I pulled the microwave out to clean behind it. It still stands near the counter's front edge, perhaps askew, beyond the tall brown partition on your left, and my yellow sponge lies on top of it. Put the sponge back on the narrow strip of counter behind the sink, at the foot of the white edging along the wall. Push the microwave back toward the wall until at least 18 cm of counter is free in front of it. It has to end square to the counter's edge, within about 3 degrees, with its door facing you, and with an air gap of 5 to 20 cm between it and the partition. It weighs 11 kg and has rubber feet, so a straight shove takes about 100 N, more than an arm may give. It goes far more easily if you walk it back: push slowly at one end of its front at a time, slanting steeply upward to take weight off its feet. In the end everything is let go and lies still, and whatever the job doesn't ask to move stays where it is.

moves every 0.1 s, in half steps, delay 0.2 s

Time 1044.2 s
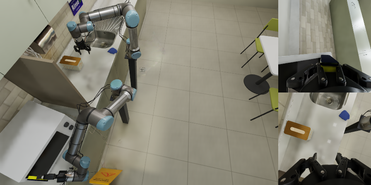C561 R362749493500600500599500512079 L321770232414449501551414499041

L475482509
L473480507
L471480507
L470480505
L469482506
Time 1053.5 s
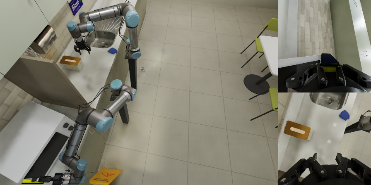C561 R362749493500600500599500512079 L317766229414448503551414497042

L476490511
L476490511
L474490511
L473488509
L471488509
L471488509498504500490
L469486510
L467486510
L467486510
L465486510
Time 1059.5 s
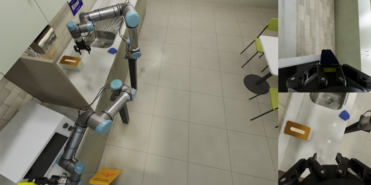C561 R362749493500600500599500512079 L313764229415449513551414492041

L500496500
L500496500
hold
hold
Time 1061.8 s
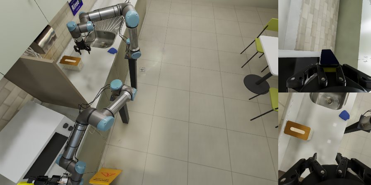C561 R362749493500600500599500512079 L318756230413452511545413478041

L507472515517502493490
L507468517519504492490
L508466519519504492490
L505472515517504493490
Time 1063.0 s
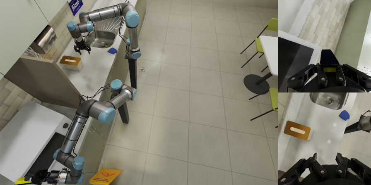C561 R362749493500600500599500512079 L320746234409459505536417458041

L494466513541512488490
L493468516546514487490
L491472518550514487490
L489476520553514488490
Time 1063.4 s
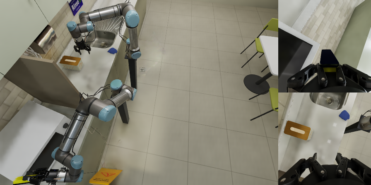C561 R362749493500600500599500512079 L320742235408462502531422446041

L488478521553514488490
L488482523555514488490
L488488523555514488490
L488490525555514488490
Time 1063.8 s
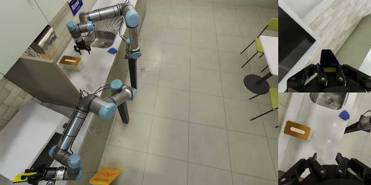C561 R362749493500600500599500512079 L319739237406466500524434429040

L487492527555514488490
L485494529555514488490
L483494532555514488490
L482496534555512488490
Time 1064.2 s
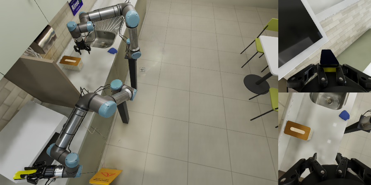C561 R362749493500600500599500512079 L317738240404471498516451414040

L478500537553512488490
L476502537549510489490
L479502530537508491490
L479504528533506492490
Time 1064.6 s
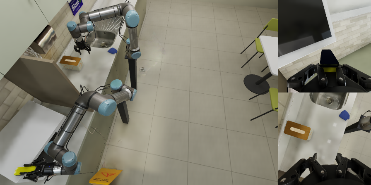C561 R362749493500600500599500512079 L315739244403477497509471405040

L478506526529506493490
L480508524527504493490
L480506524523504494490
L480504522520504496490
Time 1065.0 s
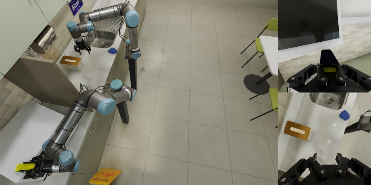C561 R362749493500600500599500512079 L313739247402481497506486401040

L480504522518504497490
L481502520516502497490
L483500517512502498490
L484498515508502499490
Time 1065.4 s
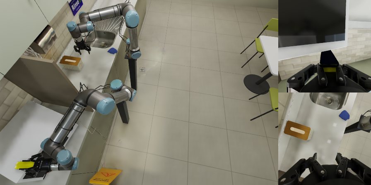C561 R362749493500600500599500512079 L310740250401483497504494400040

L484496515506502499490
L486496513
L488496512
L488496512504500499490
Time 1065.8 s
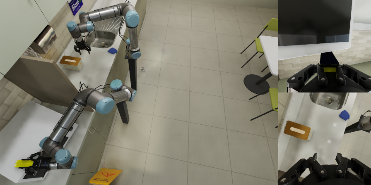C561 R362749493500600500599500512079 L308741251401484497503498400040

L490496510
L492496510
L494498509
L494500509
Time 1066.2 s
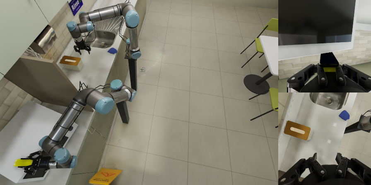C561 R362749493500600500599500512079 L307740252401484497503499400040

L494500509
L493500507
L495500507
L495500507
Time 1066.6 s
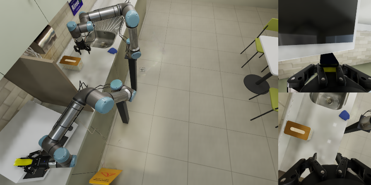C561 R362749493500600500599500512079 L306741253401484497503500400040

L495500507
L496500509
L496500509
L494500509
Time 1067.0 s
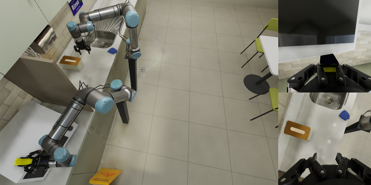C561 R362749493500600500599500512079 L306741254401484497503500400040

L495500507
L495498505
L497498505
L498496502
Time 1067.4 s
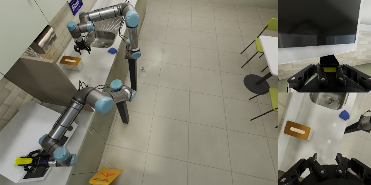C561 R362749493500600500599500512079 L305741255401484497503500400040

L498496502
L498496502
L500496502
hold
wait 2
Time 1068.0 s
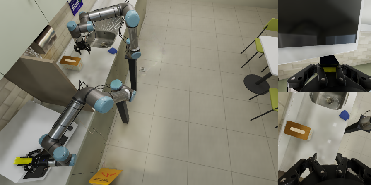C561 R362749493500600500599500512079 L305741255401484497503500400040

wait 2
L498504500
L498506500
L498506500
L498508500
L498510500
L498510500
L498512500
L498512500
L498514500
L498512498
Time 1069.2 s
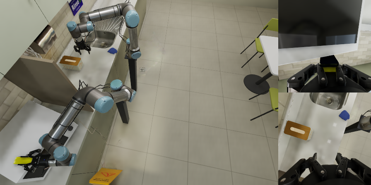C561 R362749493500600500599500512079 L305741255401484497503500400040

L498512498
L498510498502500500527
L498508498500500500527
L498508498500500500527
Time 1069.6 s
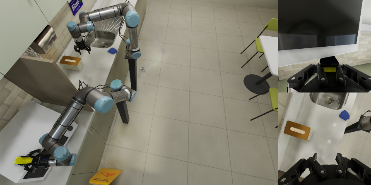C561 R362749493500600500599500512079 L305742255401484497503500400039

L498508500500500500527
L498506500500500500524
L500504500502500500507
hold
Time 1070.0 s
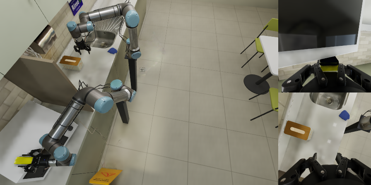C561 R362749493500600500599500512079 L305742255401484497503500400059

hold
hold
hold
hold
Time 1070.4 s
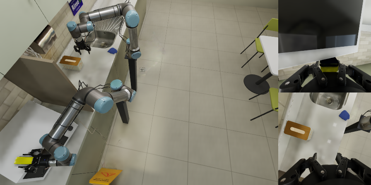C561 R362749493500600500599500512079 L304743255401484497503500400066

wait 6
L500504500498500490500
L500508500498500480500
L500508500498502480500
L500514500500502476500
L500516500501502473500
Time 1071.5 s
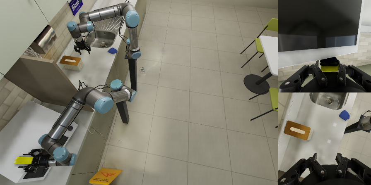C561 R362749493500600500599500512079 L305743255401487497503500400066

L500514500502500475500
L500514500502500475500
L500514502502500475500
L500514500500500478500
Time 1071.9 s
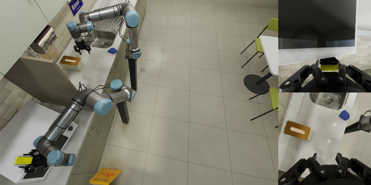C561 R362749493500600500599500512079 L304745255400498497503500400066

L500512500501500482500
L500512500501500482500
L500510500501500482500
L500512500501500482500
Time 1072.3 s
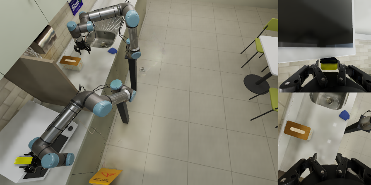C561 R362749493500600500599500512079 L305746255400506497503500400066

L498512502501500484500
L498512502500500488500
L498510502501500492500
L498510500
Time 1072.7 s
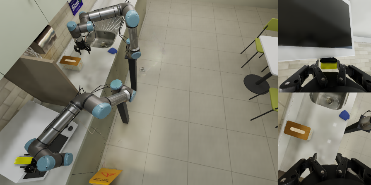C561 R362749493500600500599500512079 L305747255401514497503500400066

L498510500
L498510500
L498510500
L498510500
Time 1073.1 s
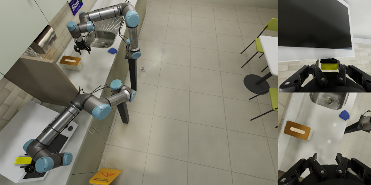C561 R362749493500600500599500512079 L305748255401517497503500400066

L498508500
L498508500
L498506500
L498506500
L498506500
L498504500
hold
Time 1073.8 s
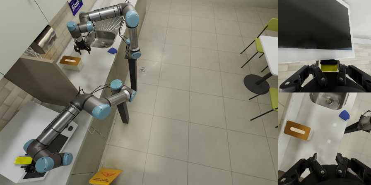C561 R362749493500600500599500512079 L305749255402517497503500400066

hold
hold
hold
hold
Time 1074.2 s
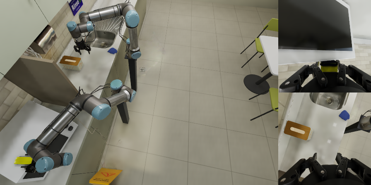C561 R362749493500600500599500512079 L305749256402517497503500400066

L500500500
hold
L500502500500500500460
L500502500500500500460
L500502500500500500460
hold
L500500500500500500460
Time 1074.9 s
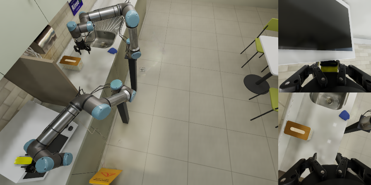C561 R362749493500600500599500512079 L305750255402517497503500400066

L500500500500500500464
L500500500500500500463
L500500500500500500463
hold
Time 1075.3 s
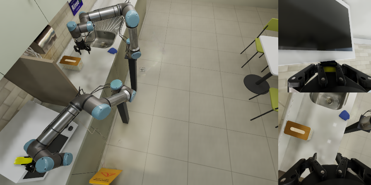C561 R362749493500600500599500512079 L305750255402517497503500400037

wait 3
L500492500
L500486500
L500480500
L500474500
L500478500
L500482500
L500488500
